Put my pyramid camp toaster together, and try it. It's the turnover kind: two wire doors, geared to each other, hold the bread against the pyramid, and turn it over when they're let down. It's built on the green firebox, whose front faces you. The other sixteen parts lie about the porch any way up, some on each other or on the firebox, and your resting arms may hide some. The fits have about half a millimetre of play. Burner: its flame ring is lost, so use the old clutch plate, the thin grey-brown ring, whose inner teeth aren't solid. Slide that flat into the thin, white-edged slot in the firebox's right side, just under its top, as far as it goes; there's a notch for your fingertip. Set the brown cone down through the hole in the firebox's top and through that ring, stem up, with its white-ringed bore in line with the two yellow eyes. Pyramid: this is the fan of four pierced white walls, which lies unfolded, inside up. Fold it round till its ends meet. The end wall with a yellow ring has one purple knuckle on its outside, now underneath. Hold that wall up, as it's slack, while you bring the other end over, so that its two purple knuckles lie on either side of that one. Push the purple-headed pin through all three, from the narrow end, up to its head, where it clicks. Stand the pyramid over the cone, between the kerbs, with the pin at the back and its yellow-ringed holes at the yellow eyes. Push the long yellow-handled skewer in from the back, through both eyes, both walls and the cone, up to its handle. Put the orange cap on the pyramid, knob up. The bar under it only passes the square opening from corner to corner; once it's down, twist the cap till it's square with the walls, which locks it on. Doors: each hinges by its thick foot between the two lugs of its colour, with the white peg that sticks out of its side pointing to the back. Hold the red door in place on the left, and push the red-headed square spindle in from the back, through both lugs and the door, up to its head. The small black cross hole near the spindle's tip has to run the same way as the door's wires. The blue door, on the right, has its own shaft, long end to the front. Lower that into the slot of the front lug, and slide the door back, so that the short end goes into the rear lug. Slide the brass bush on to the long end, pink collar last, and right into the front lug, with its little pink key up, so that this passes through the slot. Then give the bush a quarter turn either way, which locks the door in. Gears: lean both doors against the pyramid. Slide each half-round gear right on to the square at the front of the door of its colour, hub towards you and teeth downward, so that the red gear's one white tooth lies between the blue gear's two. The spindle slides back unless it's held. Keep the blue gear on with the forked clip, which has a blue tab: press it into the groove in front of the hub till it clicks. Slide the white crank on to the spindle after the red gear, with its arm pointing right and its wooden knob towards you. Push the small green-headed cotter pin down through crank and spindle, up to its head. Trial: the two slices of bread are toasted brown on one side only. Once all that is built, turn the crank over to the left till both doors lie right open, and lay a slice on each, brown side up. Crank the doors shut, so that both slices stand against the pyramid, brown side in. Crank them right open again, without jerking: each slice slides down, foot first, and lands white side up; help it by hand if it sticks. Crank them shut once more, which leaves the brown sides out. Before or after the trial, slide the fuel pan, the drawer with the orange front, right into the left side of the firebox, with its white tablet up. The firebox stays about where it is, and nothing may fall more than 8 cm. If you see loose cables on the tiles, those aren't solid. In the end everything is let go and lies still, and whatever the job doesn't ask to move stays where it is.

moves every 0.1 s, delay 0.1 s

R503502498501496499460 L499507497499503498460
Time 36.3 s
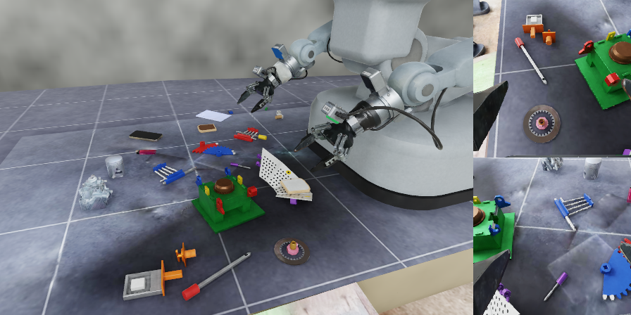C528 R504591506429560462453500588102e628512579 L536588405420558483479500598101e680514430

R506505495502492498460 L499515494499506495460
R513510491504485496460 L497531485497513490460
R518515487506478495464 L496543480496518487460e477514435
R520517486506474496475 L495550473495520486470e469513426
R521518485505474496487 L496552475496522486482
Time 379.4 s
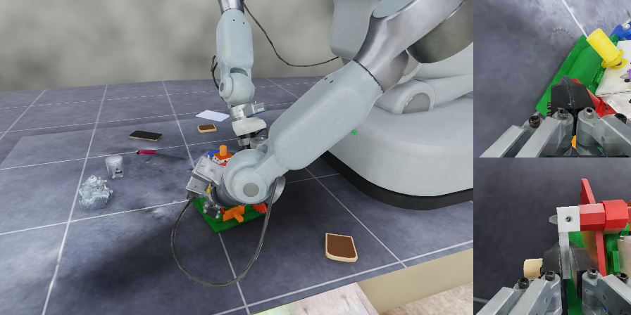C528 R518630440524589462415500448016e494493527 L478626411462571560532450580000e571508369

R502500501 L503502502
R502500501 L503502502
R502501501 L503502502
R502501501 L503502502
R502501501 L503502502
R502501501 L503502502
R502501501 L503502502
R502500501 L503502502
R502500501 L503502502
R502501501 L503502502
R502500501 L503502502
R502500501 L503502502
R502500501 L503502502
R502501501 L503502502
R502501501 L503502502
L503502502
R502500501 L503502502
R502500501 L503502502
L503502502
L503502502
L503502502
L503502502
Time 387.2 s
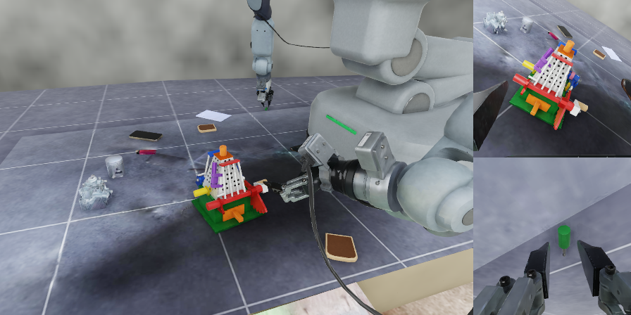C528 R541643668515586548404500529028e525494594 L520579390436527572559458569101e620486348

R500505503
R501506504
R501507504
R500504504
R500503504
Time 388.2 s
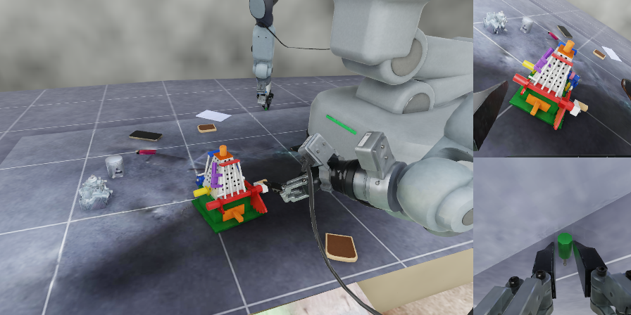C528 R542647670515587548404500529012e527500592 L520579390436527572559458569101e620486348

R499500500500500500518
R500500501500500500514
R500500500500500500505
hold
hold
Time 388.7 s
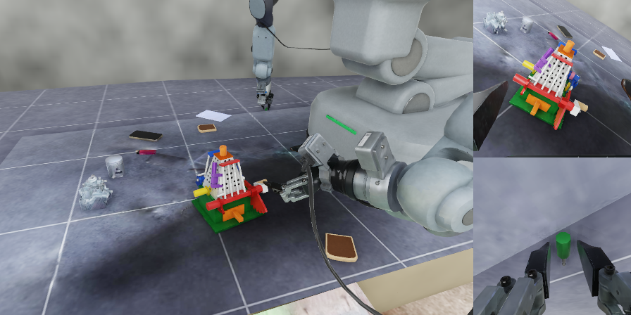C528 R542646670515587548404500529028e526498593 L520579390436527572559458569101e620486348

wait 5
R499492497
R498485495
R498476497
R501472498
R502482498
R503495497
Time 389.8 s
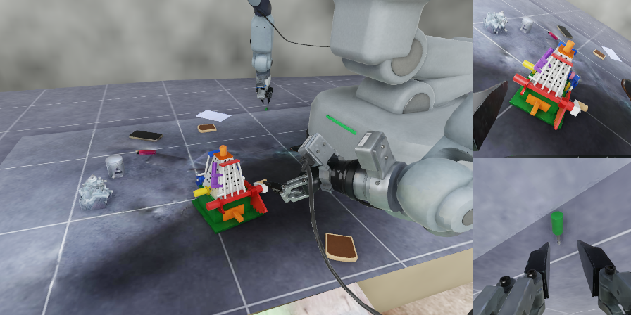C528 R541636670515586548404500529028e524490596 L520579390436527572559458569101e620486348

R501500498
R499500500
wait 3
R500508500
R500514499
R500516499500499500500
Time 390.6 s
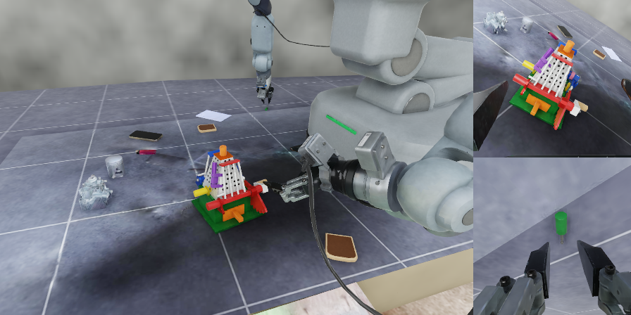C528 R541639668515587548404500529028e524491595 L520579390436527572559458569101e620486348

R500512501
R501508503
R501507504
R501506505
R500504503
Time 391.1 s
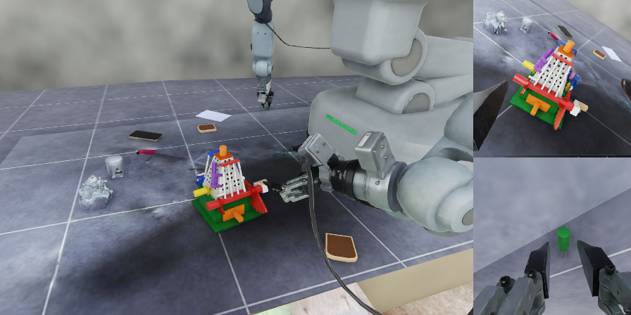C528 R542644669515586548404500529028e525497593 L520579390436527572559458569101e620486348

R500504503
R501506504
R501505503
R500502502500500500472
R499501501500500500472
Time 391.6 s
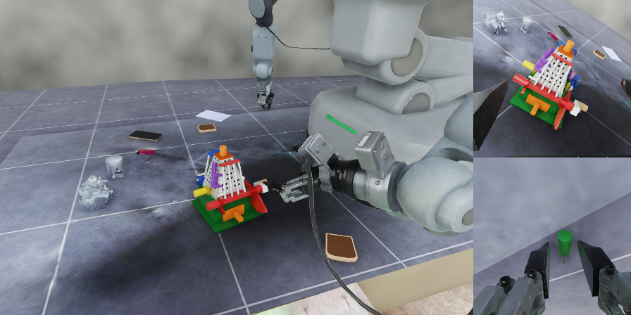C528 R542646670515586548404500529019e526500592 L520579390436527572559458569101e620486348

R500501500500500500482
R500500500500500500489
R500500499500500500489
R500500500500500500489
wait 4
R500493500
R500486500
R500480497
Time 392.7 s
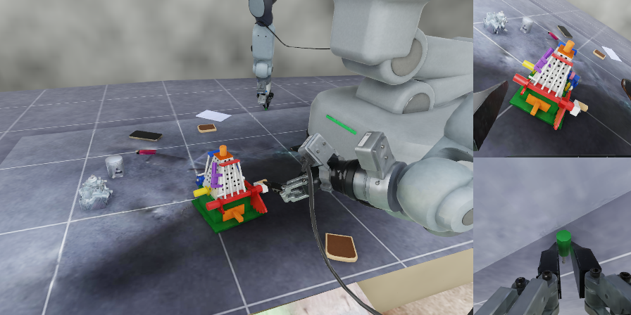C528 R541643671514586548404500528012e526495594 L520579390436527572559458569101e620486348

R501478492499501500490
R499477469494502503490
R497476451490502505490
R498478438488503505490
R496480435487504505490
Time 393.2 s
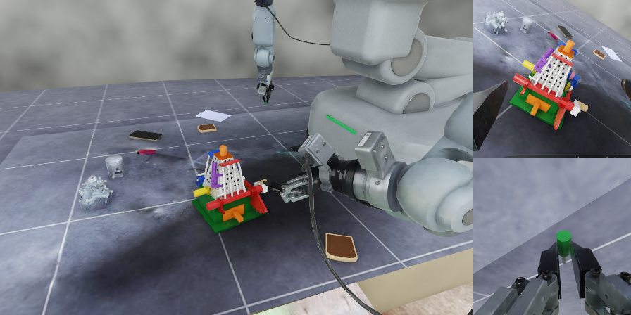C528 R540631656510591539404498529012e530476602 L520579390436527572559458569101e620486348

R495482434487504505490
R495484434487504505490
R494487432487504506490
R492490432487504506490
R488491430486504507490
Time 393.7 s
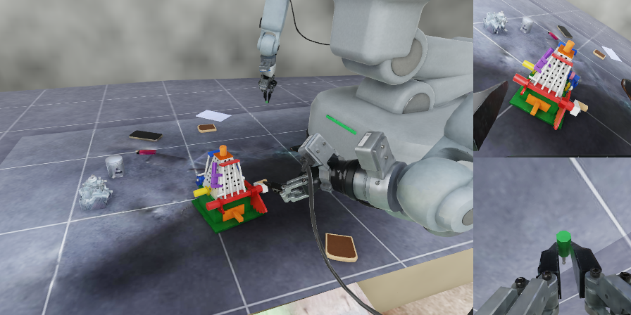C528 R539623626505598519406498535012e552461615 L520579390436527572559458569101e620486348

R484489432486503507490e538499506
R492491435487503505490
R494492436488502504490
R492493435487502505490
R490494435487503505490
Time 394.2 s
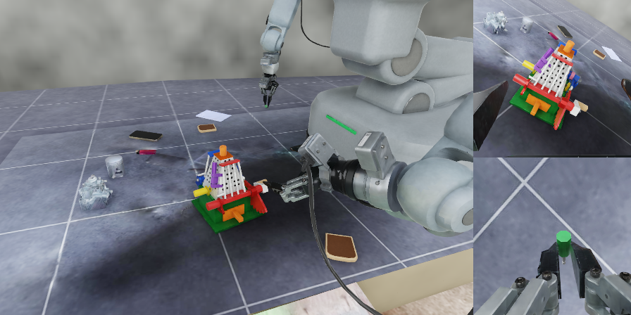C528 R534619594495600497408497540012e567461618 L520579390436527572559458569101e620486348

R493497436487503504490
R494498435487502504490
R494498436487502504490
R495498437487502504490
R494498437487502504490
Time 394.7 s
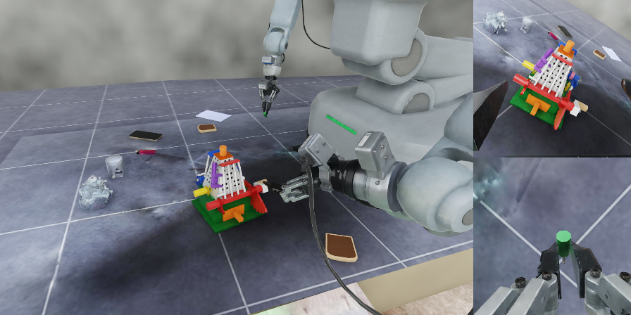C528 R530618562487596475411500545012e567467617 L520579390436527572559458569101e620486348

R494498436487502504490e525533499
R492499435486502504490
R493499435486502503490
R491499437487502503490e539549487
R492499437487503503490e541552482
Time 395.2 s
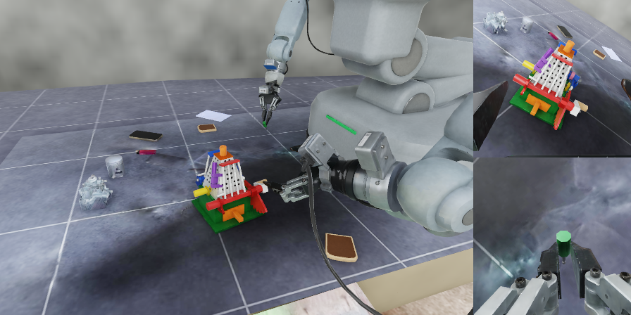C528 R528618530481587454412506547012e577485614 L520579390436527572559458569101e620486348

R491499438487504503490
R491500439487502504490
R493499438487502503490e530549469
R493499439487502502490e535550461
R491498439486502502490
